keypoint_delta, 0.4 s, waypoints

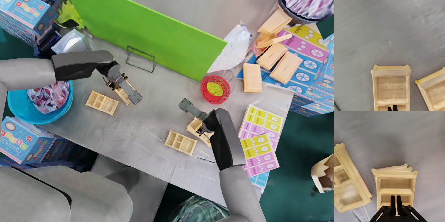R 160 1024 99, -1 100 0, 70 1 71, 2. L -214 1023 299, -1 100 0, -72 0 -69, 2. Camera 1071, 0 99 17, 100 0 0

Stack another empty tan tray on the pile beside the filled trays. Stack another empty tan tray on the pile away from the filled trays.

R500477499503500502497500496 L499478499504501502497501496
